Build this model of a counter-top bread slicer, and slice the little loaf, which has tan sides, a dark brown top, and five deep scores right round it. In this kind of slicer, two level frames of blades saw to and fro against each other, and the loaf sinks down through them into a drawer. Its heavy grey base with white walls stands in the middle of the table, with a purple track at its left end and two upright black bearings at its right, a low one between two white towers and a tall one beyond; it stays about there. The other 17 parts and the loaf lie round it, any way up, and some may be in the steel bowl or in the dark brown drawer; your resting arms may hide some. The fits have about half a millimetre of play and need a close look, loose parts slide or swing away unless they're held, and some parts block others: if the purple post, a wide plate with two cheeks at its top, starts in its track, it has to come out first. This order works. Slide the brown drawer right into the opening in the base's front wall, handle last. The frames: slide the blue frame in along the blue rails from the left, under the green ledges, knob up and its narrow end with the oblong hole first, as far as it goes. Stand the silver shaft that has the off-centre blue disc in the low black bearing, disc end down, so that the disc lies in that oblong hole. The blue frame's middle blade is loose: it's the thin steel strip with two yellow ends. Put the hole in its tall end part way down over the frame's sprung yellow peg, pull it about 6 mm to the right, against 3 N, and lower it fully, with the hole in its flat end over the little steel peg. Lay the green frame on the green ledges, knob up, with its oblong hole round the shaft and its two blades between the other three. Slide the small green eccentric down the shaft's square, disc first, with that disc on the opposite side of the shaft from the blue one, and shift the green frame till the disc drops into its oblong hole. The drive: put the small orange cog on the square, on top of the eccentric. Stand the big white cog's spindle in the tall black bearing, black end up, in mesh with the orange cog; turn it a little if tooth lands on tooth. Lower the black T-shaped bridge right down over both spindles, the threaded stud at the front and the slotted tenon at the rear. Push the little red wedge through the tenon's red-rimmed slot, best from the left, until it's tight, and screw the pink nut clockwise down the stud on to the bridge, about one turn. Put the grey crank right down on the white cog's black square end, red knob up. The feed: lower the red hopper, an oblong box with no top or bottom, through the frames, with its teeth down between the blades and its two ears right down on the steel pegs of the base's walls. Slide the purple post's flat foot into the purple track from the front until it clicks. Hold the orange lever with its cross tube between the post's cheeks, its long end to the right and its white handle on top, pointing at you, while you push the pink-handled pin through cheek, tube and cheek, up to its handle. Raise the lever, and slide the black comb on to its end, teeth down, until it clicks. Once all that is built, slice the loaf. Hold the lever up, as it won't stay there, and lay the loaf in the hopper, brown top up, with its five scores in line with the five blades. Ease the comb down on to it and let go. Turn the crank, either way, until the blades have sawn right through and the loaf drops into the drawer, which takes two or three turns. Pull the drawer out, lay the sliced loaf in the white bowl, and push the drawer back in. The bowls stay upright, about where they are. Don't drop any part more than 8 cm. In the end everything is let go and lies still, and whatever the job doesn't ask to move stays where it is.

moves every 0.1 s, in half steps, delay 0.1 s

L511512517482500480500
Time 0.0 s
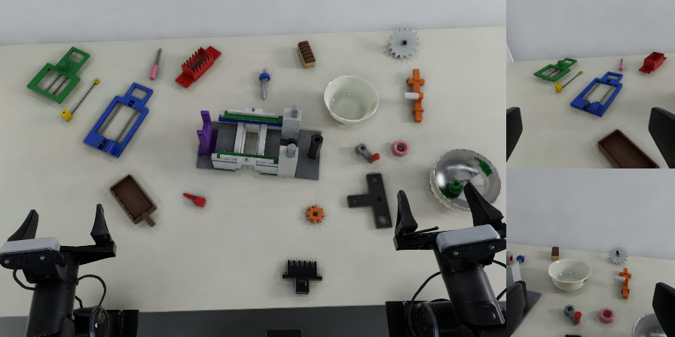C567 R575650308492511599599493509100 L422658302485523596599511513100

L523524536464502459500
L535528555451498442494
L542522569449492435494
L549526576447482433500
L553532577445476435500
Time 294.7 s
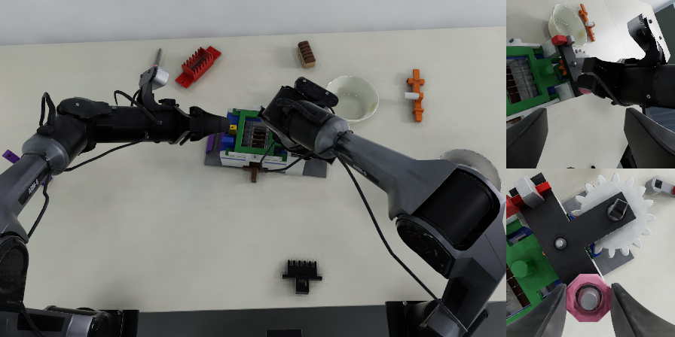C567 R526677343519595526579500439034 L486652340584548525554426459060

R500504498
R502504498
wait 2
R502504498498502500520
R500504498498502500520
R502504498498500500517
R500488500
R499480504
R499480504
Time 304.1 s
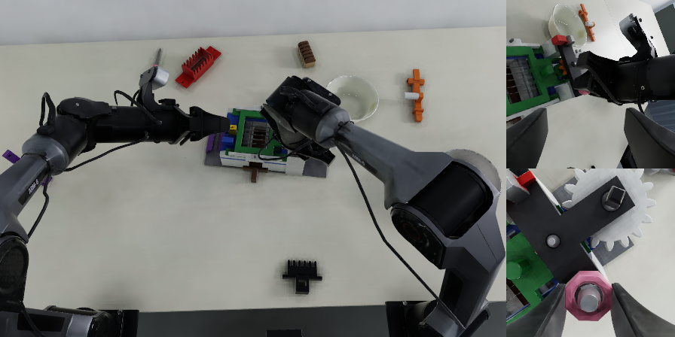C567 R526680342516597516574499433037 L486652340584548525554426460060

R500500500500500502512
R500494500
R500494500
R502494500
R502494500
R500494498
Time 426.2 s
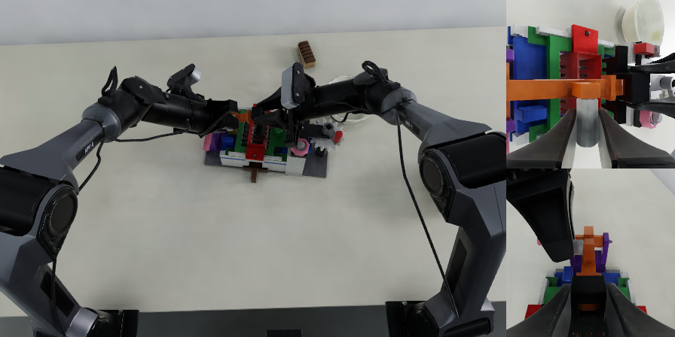C567 R502671357413548511512500599026 L490675353565573521576435491015

R488506499
R485506501
R488506499
R490504500
R494504499
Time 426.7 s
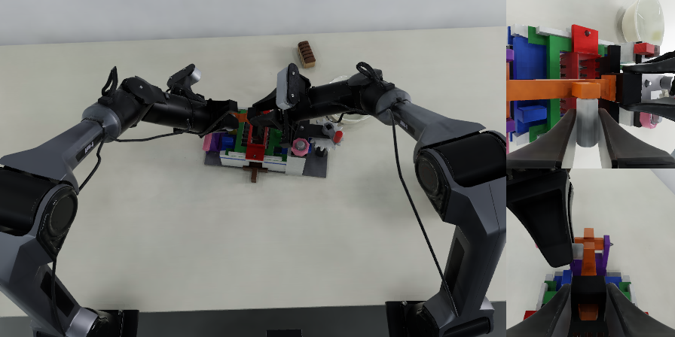C567 R500672357413548511512500599026 L490675353565573521576435491015

R496502499
R496502499
R496502499
R496502499
R496502499
R496502499
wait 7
R502500500500500500516
R503498503500500500516
R503500503500500500514
R511496505
R523492505
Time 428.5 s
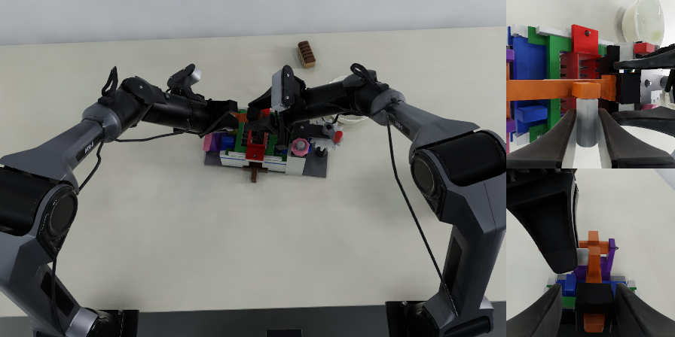C567 R498672357413548510511500599041 L490675353565573521576436491015

R534486505
R553476501
R572466497
R561470493
R541482491
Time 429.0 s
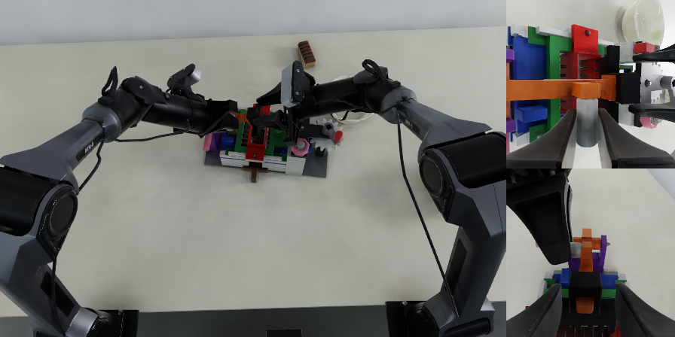C567 R503669358413548512512498599041 L490675353565573521576436491015

R537500529487520487511
R547512566477542476511
R557518596472560471500
R562524608474568470495
R567536607475568472495
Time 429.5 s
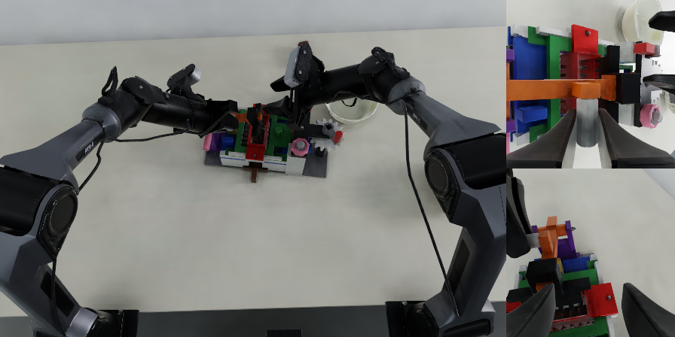C567 R509670368422558523533507594051 L490675353565573521576436491015

R569542605479568473500
R574548602485568476500
R578550601489568477500
R580552600494566480500 L487488501
R581550596498564483500 L475476503
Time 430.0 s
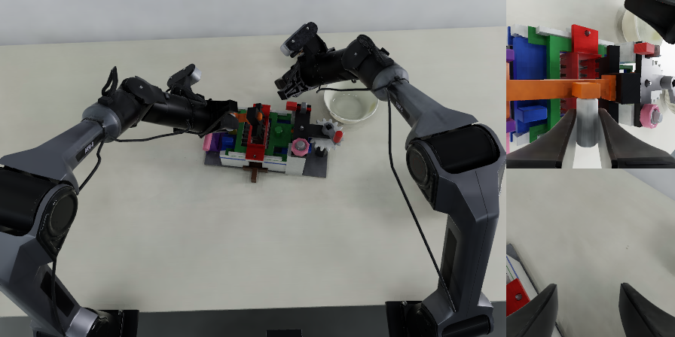C567 R519681388449575543572509569047 L490675353565573521576436491015

R582548592503560486500 L462470506
R581546589506558489500 L451468508
R579542587508554492500 L462480506
R577540587510552494500 L476490505
R560520560509536496500 L489496502
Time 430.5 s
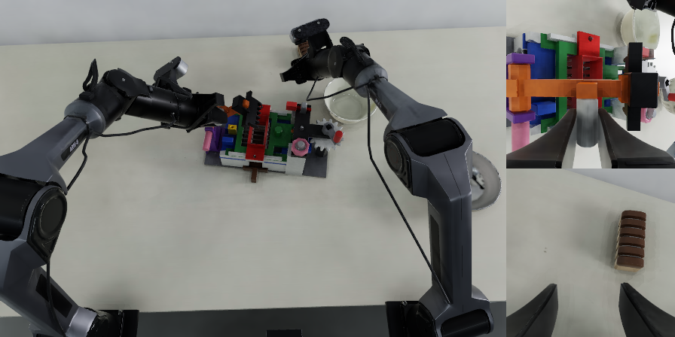C567 R531694405476578557593503536047 L485671353565573521575435492015

R544502534509520498500 L491496502
R529488519507508497500 L491498502
R526482514507504497500 L491498502
R524484511505502497500 L493498503
R524486511505502497500 L495498503
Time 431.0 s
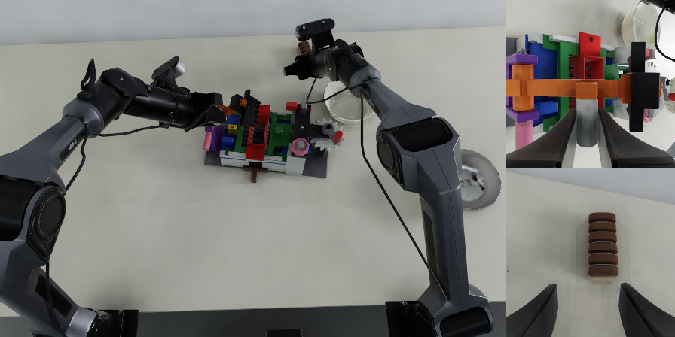C567 R535697409483578561597501526047 L484670353565573521576435491015

R519486508
R519488508
R515488505
R508492502
R502496500
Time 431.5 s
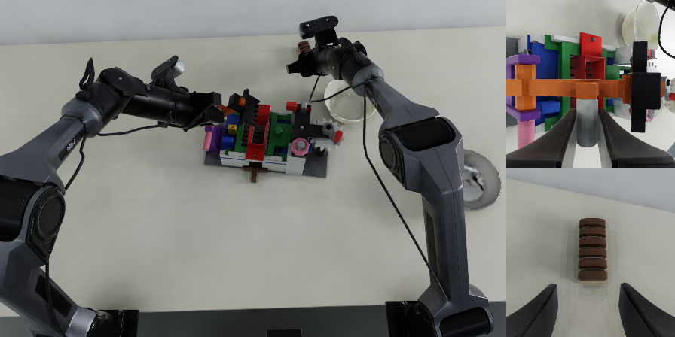C567 R537695411484576562597500525047 L484670354565573521576435491015

hold
R498504498
R498504498
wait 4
R497516512
R497528522
R497530524502498502500
R497532522
